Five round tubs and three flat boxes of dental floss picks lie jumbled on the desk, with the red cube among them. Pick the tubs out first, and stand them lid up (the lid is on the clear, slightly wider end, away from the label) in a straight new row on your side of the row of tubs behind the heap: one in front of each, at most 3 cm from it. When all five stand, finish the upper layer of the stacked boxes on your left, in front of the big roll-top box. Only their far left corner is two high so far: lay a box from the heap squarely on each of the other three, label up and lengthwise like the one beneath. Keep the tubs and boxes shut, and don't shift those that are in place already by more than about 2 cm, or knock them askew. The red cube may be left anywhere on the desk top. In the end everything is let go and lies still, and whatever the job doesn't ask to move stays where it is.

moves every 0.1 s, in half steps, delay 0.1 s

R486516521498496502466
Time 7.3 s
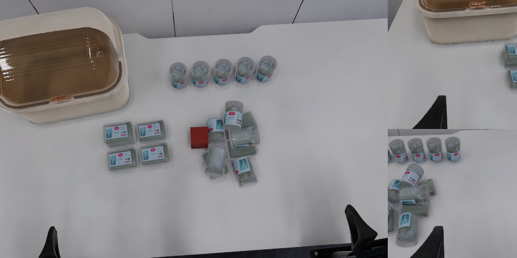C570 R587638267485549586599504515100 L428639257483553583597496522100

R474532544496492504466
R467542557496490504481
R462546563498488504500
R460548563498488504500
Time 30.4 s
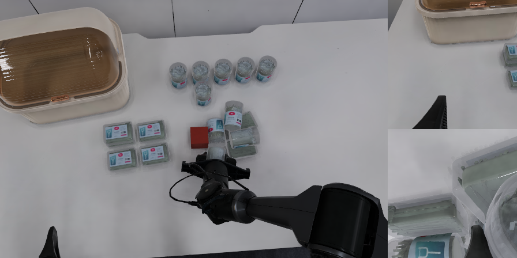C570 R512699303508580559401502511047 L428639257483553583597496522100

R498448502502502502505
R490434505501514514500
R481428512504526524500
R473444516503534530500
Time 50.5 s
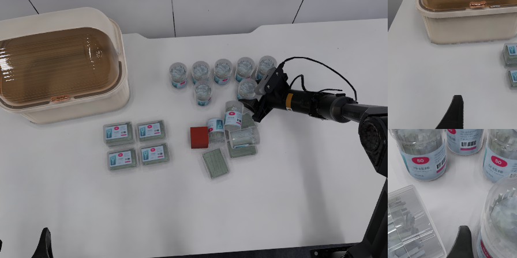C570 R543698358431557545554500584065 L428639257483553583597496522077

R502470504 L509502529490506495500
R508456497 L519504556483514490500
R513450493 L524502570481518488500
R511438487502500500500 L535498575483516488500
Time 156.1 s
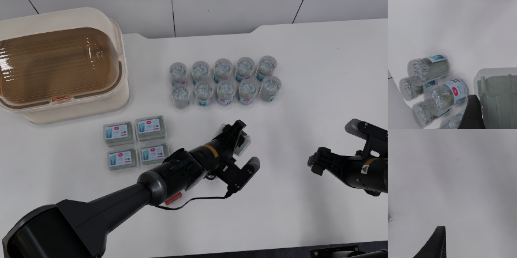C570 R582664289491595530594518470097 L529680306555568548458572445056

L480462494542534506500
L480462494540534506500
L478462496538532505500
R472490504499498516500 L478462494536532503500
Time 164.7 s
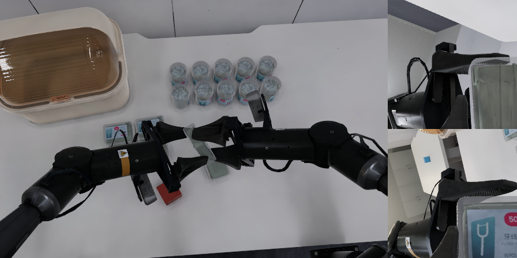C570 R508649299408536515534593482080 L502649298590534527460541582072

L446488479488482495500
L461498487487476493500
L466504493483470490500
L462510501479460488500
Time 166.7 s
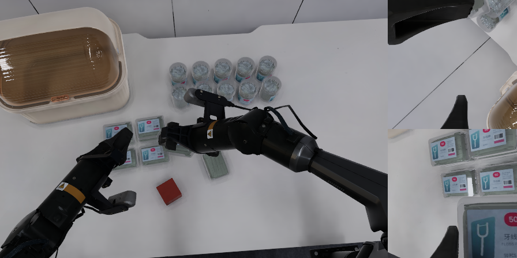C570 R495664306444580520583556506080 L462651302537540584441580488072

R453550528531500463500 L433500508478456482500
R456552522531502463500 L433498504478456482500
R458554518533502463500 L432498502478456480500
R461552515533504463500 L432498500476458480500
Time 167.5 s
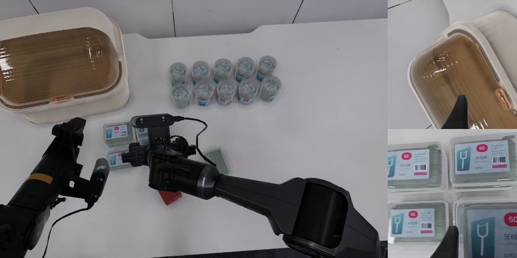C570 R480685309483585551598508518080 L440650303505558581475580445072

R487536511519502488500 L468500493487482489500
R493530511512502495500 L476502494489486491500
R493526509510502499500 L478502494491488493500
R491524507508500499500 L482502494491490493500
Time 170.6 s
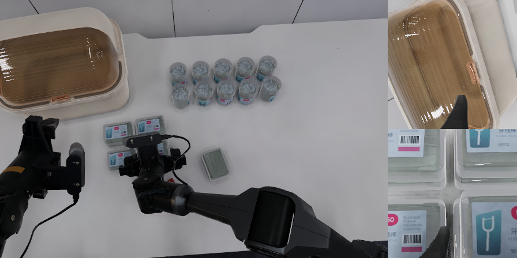C570 R477699310489580559598499519091 L432649301498566575493575434072

R522426484498500500500
R542416478494498497500
R568442480489496493500
R584470483487494493500
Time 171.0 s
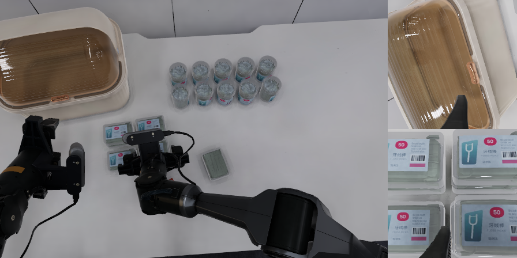C570 R481685307487580558598501521091 L432649301498566575493575434072

R587492490487494493500
R587500494486494495500
R583498491486492497500
R579496489486492499500
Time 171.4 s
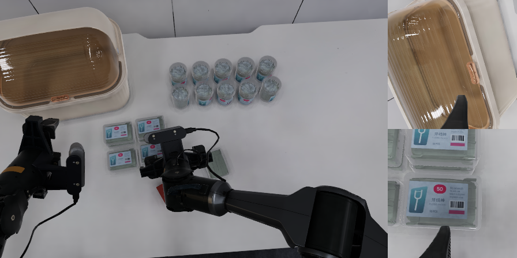C570 R495684305489585552597497524091 L432649301498566575493575434072

R579496487486492499500
R577498489488494501500
R569500488490494501500
R553500491492496501500
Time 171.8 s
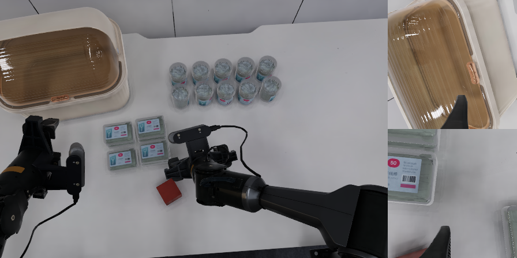C570 R509683303488588545596498529091 L432649301498566575493575434072

R539506495494496499500
R530512497494496499500
R528516498
R524514500
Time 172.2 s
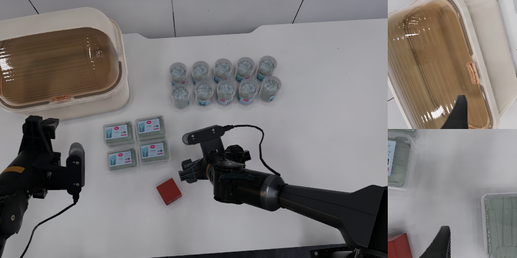C570 R515685303487590542595498532091 L432649301498566575493575434072

R520512500496500502500
R518508502
R516508501
R516508501498498502500
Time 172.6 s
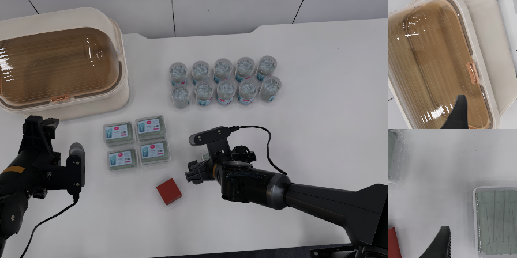C570 R518687302487590541595499532091 L432649301498566575493575434072

R516508501
R510502503
R506500505
R504498504
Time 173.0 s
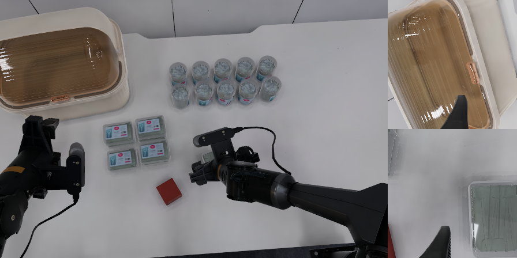C570 R519688302486591540594500533091 L432649301498566575493575434072

R504498504
R504498504
R504498504
R502498504
R502500502
hold
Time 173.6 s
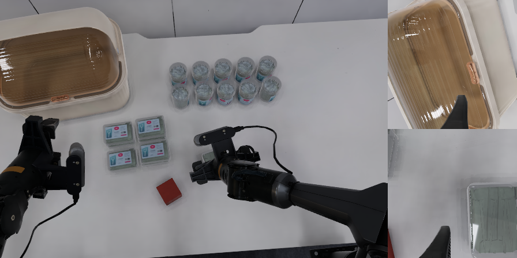C570 R520688303486591540594500533091 L432649301498566575493575434072

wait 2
R497526510500500500495
R496546520500500500495
R496560522500500500495
R497546512
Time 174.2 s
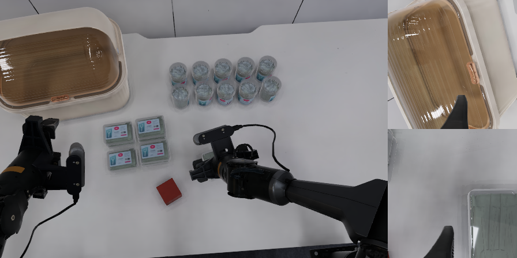C570 R519691305485590541594500534086 L432649301498566575493575434072

R497540508
R497538508
R499538508
R499534506
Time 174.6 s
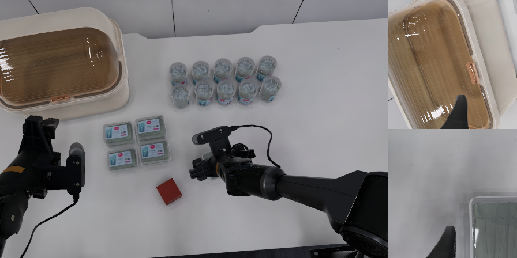C570 R519697307485590541594500535084 L432649301498566575493575434072

R497530506
R498526504
R498524504
R497524506
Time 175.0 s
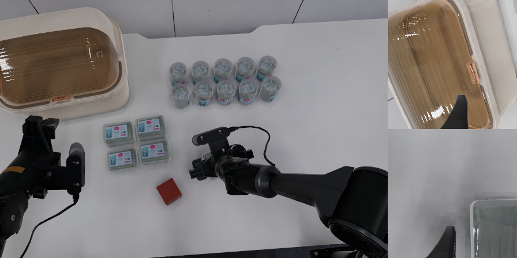C570 R519701307485590541594500535084 L432649301498566575493575434072

R497522506
R497516506
R498510504
R496506504
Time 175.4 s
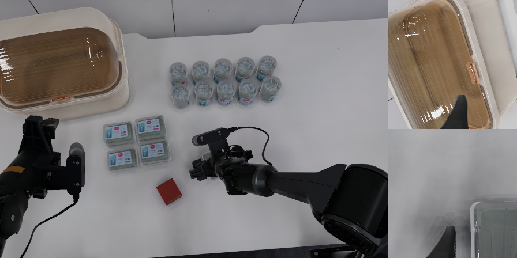C570 R519703308485590540594500535084 L432649301498566575493575434072

R496506502
R496506502
R496506502
R496504502
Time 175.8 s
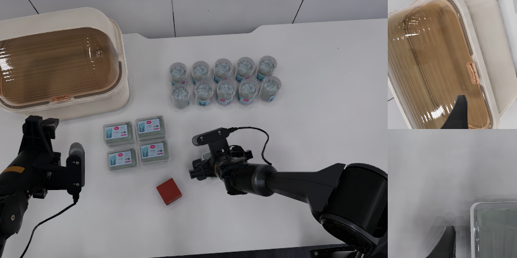C570 R519704308485590540594500534084 L432649301498566575493575434072

hold
hold
hold
hold
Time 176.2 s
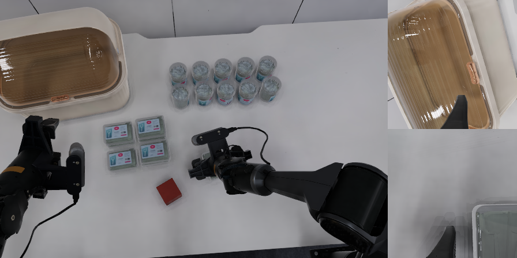C570 R518704308485590540594500534084 L432649301498566575493575434072

R502500500500500500495 L500500500500500500506
R502500500500500500495 L500500500500500500506
R502500500500500500490
R500500500500500500490
R500500500500500500490
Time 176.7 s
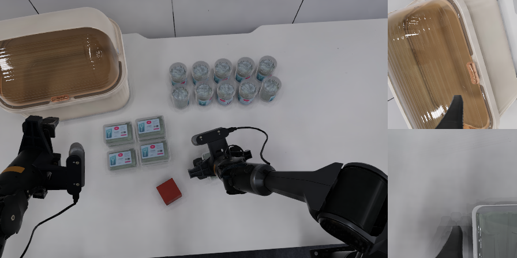C570 R518704308485590540594500534073 L432649301498566575493575434077

R500500500500500500490
R500500500500500500490
R500500500500500500490
R500500500500500500490
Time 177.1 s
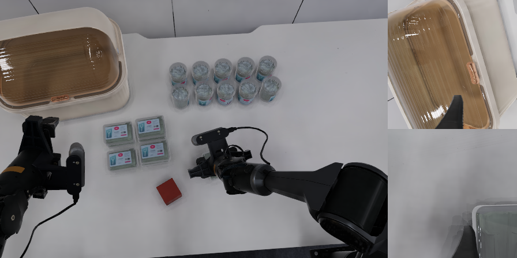C570 R518704308485590540594500534058 L432649301498566575493575434077

R500500500500500500490
R500500500500500500495
R500500500500500500495
R500472500500502500495 L528496496493502487500
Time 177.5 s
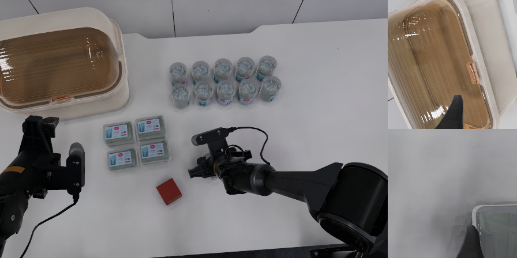C570 R518704308485590540594500534055 L432649301498566575493575434077

R500446502500502500505 L557490493486506475500
R498422498493512509500 L577488489479510466500
R498408496487524515500 L586488485477512462500
R497422490480532520500 L588488482475514464500
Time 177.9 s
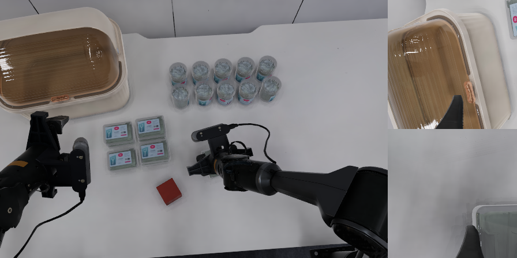C570 R518697308484591539595504531055 L440647301509571570502570429077

R495440486476536524500 L588486482475516464500
R495454484476536524500 L588484482475516462500
R493458483476536526500 L588482480475516462500
R489456485473536528500 L588480480477516462500
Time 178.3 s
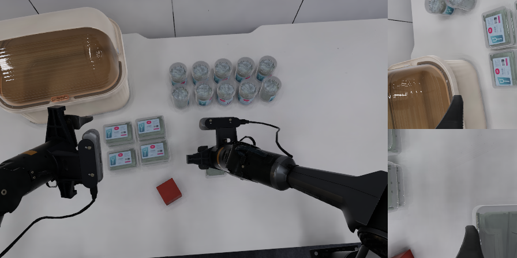C570 R518689306480593532598518510055 L454644298529576559511558419077

R489452487473536528500 L586478480477516462500
R489450487473534528500 L586478480475516462500
R489450485471534528500 L586476480475516464500
R489450485471532528500 L584474477475516464500
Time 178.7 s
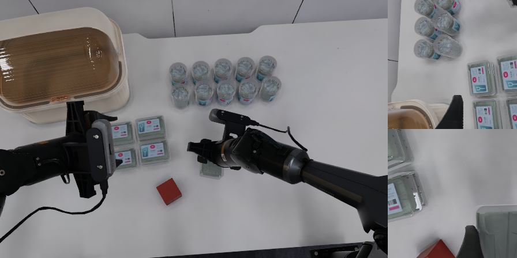C570 R517683303473593523594531486055 L468640296549574546517544412077

R487450487471532530500 L582472477475516462500
R487448487471532530500 L582470477475516462500
R487448489471532530500 L582468477475516462500
R485448489471532530500 L586478482477516464500
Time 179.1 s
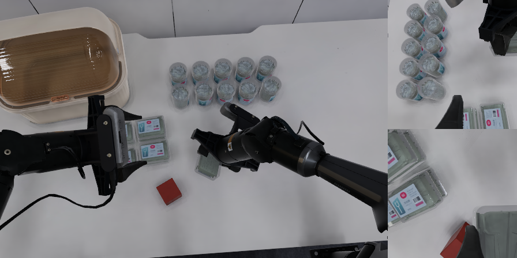C570 R516678301463592515584540463055 L481635294566567534518529406077

R485450489473530530500 L592488486479514468500
R489460491480522522500 L569496490484510478500
R489458491480522522500 L539496493493506487500
R489456491476526526500 L516496495499502494500
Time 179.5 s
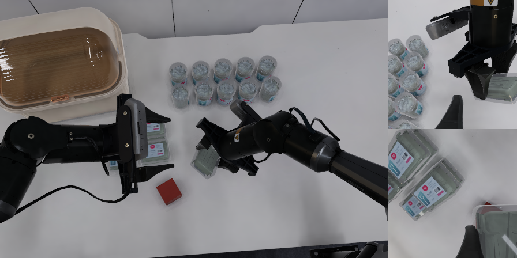C570 R514672299453588510571544445055 L493633292578559522515515402077

R489450489471530530500 L508496497
R487448489469532531500 L504498496
R489448487467530531500 L504498496
R489450487467530529500 L504500496
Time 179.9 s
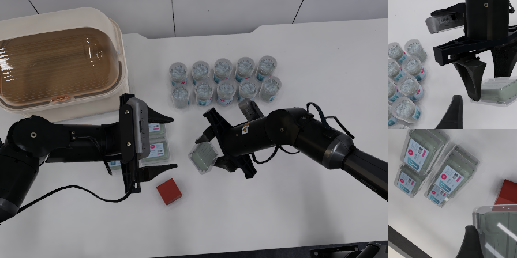C570 R512665298441580507551544427055 L494632292579558521516514402077

R491450487467530529500 L502500496
R491450487465530531500
R493464487476520522500
R493466489478518520500
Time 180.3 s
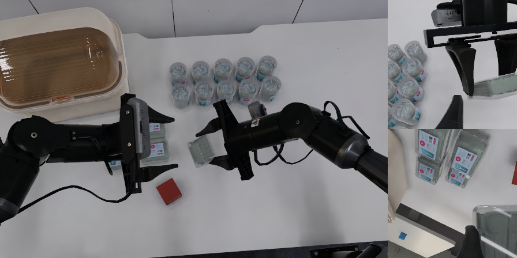C570 R511660298432573506534539414055 L494632292579558521515514402077

R493466489478518520500
R495466490478518522500
R495474490484512517500
R495476492487510515500
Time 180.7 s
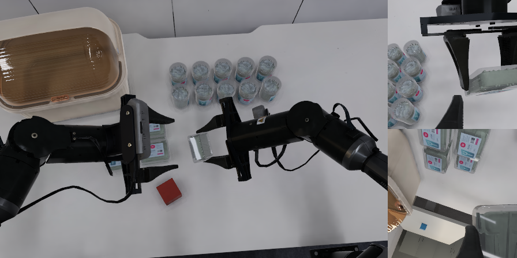C570 R509656297426567506521532407055 L494633291579558521515514402077

R495474492487510515500
R495472492485512515500
R495470492482512517500
R497472492485512515500
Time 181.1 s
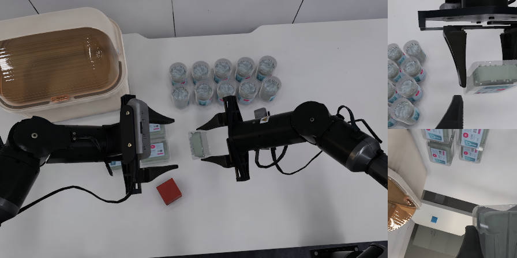C570 R509653297423563507515528405055 L494633291579558521515514402077

R497480492489508511500
R497484492493504507500
R499488492495502506500
R499490492495500506500
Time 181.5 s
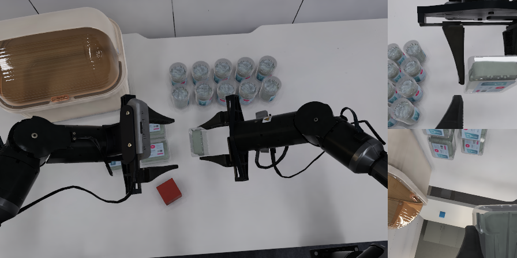C570 R508652296421561508510525404055 L494633291579558521515514402077

R499490492495500506500
R499490492495500506500
R499492492
R498494496
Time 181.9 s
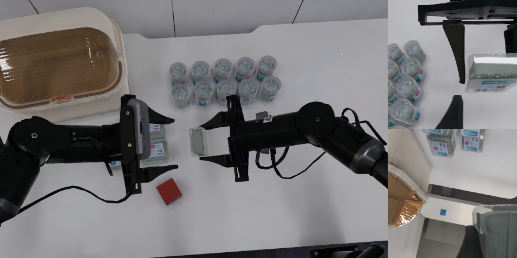C570 R508651296420560507509523403055 L494633291579558521515514402077

hold
hold
hold
hold
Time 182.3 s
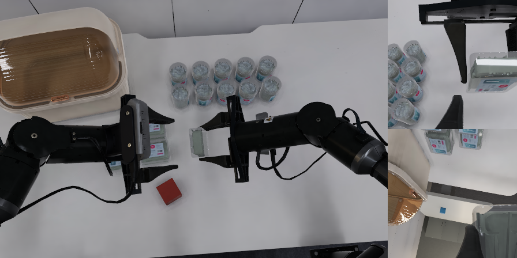C570 R508651295420559507509522403055 L494632291579558521515514402077

L520514506
L535524509
L533526509
L531530513
L529530513
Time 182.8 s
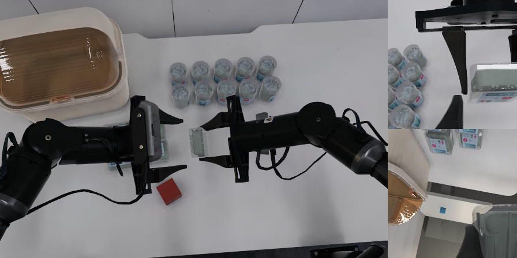C570 R508651295420559507509522403055 L499635292579557521515516402077

L527528510
L523526510
L519524508
L517522508
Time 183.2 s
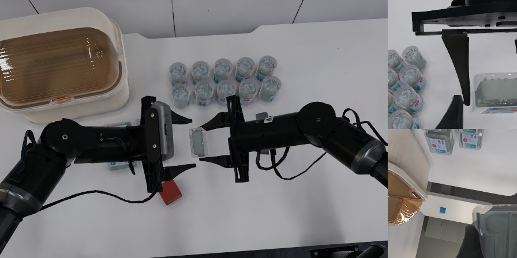C570 R508651295420559507509523403055 L503637293579557522515516402077

L517522508
L515522507496502500500
L516522505
L512518505
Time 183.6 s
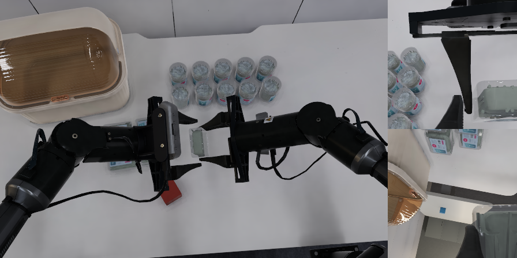C570 R508651295420559507509523403055 L505639294580557521515515402077

L508514503
L504512502
L502512502
L502512502
L502512502
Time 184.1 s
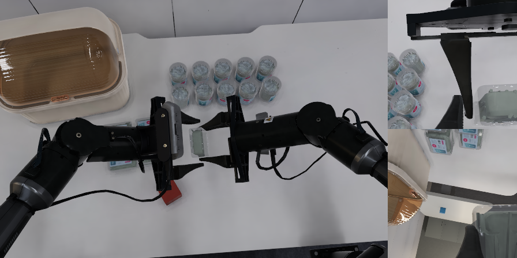C570 R508651295420559507509523403055 L506640294580557521514516402077

L502508502
L500504502
hold
hold
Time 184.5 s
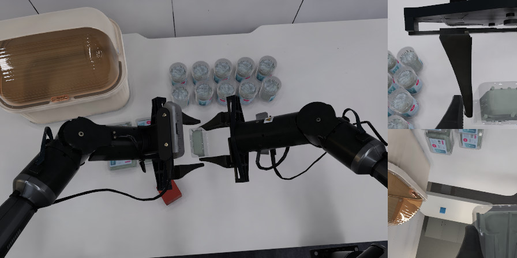C570 R508651295420559507509523403055 L506641294580557520514514402077

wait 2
L500500502500498500495
L500500502500498500495
L500500500500500500490
L500500498500500500490
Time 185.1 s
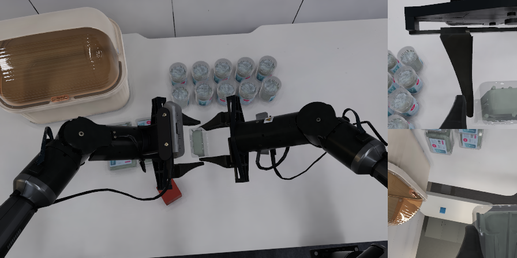C570 R508651295420559507509523403055 L506641294579557520515514402071

L500498498500500500490
L500500500500500500490
L500500500500500500490
L500500498500500500490
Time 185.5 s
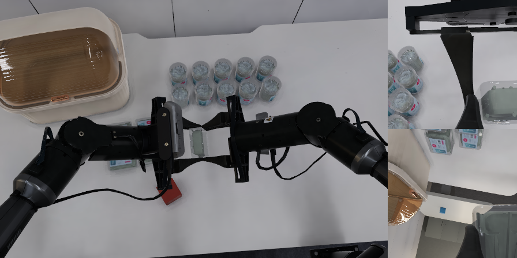C570 R508651296420559507509523403055 L506641294579557520515514402056

L500500500500500500490
L500500500500500500495
L500500500500500500495
L500500500500500500495
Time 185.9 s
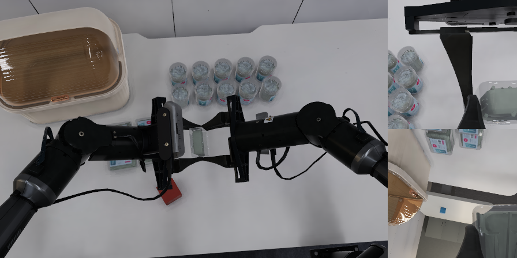C570 R508651296420559507509523403055 L506641294579557520515514402056

L500500500500500500505
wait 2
R500500498500500500518
R500500498500500500518
R500500500500500500510
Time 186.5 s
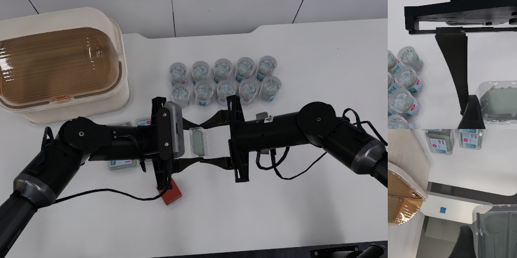C570 R508651296420559507509523403072 L506641294579557520515514402056

hold
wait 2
R522486498 L484498501490492499500
R544472498 L468498501480486498500
R569476494503500492500 L464504503474480496500
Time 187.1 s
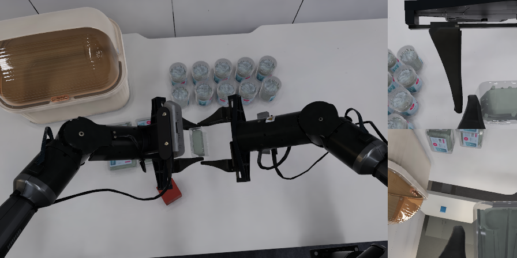C570 R510648296419558507508523403072 L505641295579558521518510402056

R583490489504500482500 L466506501472480496500
R583502487504500478500 L474506498474482496500
R586524485504500472500 L476506500472482494500
R586542485505500466500 L476508500472480494500
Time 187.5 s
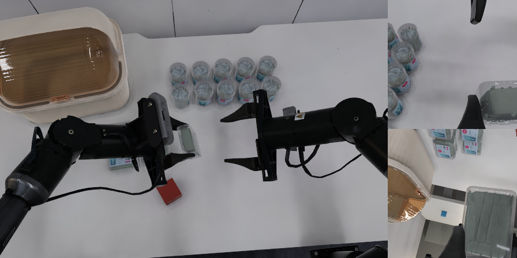C570 R522644295423563510509526404072 L501643296578559522529497404056

R577548487507500466500 L478508500474482494500
R580548485507502464500 L480510498472482494500
R586546485507502464500 L480510500472480494500
R582542485507502466500 L482510500473482492500
